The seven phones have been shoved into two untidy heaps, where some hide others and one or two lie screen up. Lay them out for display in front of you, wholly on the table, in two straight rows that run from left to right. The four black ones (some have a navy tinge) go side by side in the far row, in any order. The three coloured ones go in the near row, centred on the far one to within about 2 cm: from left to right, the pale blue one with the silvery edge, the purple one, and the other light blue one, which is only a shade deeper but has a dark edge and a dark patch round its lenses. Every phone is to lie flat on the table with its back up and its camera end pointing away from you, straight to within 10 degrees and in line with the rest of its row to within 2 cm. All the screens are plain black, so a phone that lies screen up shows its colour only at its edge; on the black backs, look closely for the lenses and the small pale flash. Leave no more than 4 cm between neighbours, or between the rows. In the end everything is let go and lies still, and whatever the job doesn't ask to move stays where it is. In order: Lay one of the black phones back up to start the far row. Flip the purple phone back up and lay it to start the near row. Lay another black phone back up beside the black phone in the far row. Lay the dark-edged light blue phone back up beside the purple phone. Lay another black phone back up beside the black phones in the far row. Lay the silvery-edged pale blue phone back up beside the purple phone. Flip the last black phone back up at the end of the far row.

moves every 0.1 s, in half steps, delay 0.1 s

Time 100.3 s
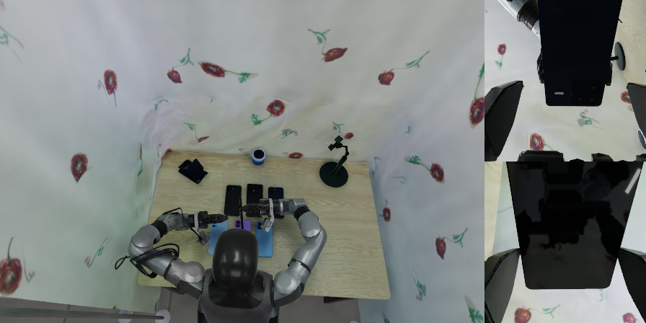C561 R506759340400499493503404473074e564731310 L495761331599501517495596527081e429729297

L518502494503460499500
L516502493501460498500
L516500493501462498500
L516500493503474499500
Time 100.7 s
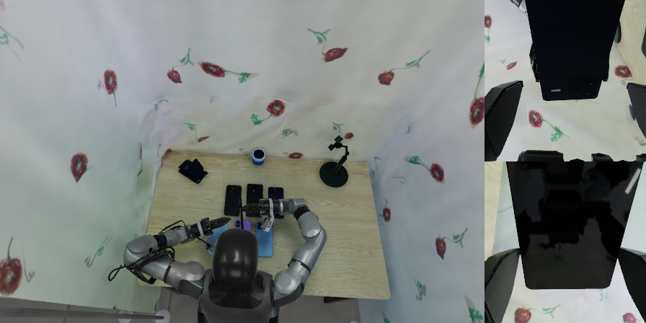C561 R506759340400499493503404473074e564731310 L497762330592500540489596526081e427730293

L517498496503484499500
L517500496
L518502494
L516502493
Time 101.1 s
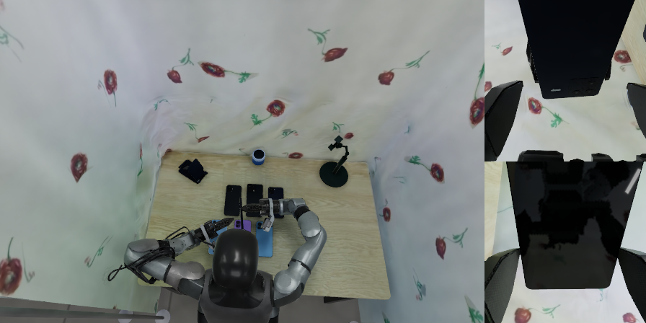C561 R506759340400499493503404473074e564731310 L499761331588499547487596526081e427731293

L516502493
L511500493
L507500493
L505500491
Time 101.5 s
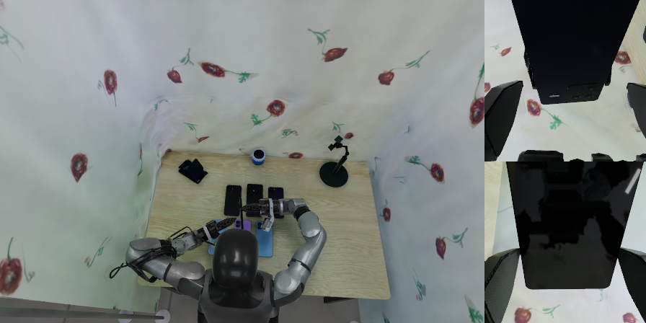C561 R506759340400499493503404473074e564731310 L501762331588499548487596526081e428732295

L505500491
L505500491
L505500491
L504500493
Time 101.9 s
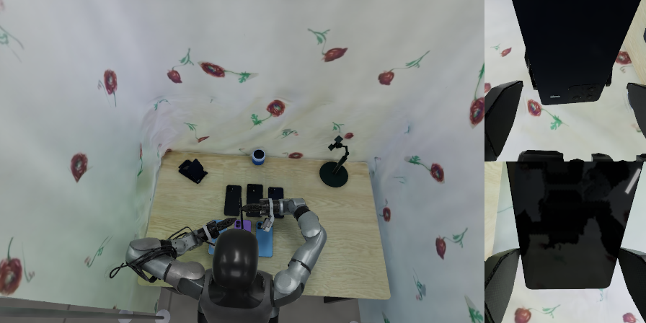C561 R506759340400499493503404473074e564731310 L501761331588499547487596526081e428732295

L503500495
hold
hold
hold
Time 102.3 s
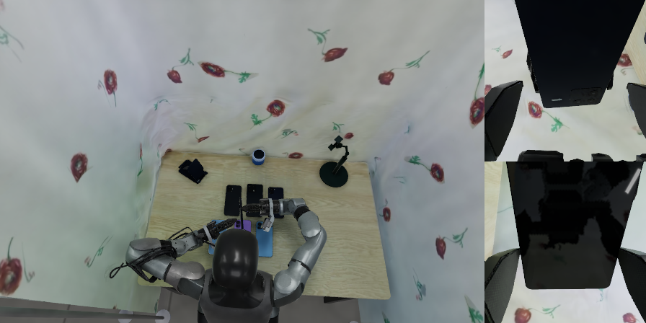C561 R506759340400499493503404473074e564731310 L502761330589499546487596526081e428732295

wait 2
L502500497
L507500497
L512500500
L513500501
L512498503
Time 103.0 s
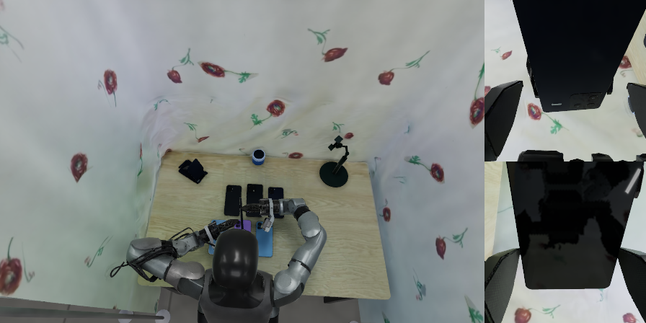C561 R506759340400499493503404473074e564731310 L504762330589500546487596525081e428733296

L510498504
L510496504
L507502504
L504508505
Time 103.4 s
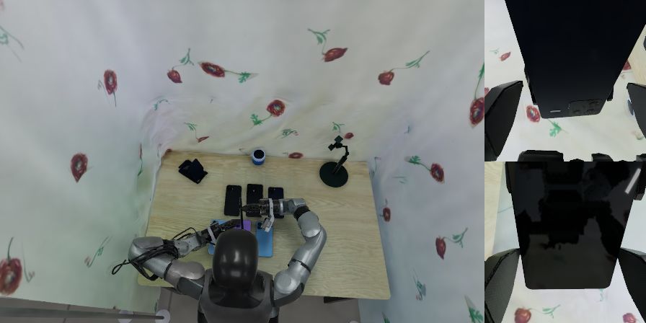C561 R506759340400499493503404473074e564731310 L505762330589500546487596525081e429735297

L501510506
L500504507500502496500
L504500505502504489500
L507500504501504484500
